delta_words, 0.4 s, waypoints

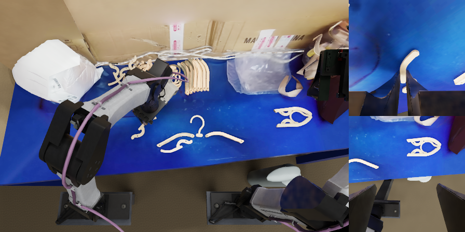R 359 513 215, -3 89 46, 100 2 3, 87. L -99 797 217, 1 100 -2, 77 -2 -64, 8. Camera 811, 0 96 28, 100 0 0

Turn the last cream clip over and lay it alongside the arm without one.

R right 0 tipaway 0 close 1 L right 3 up 81 away 11 tipaway 3 cw 1 tipright 1 close 8
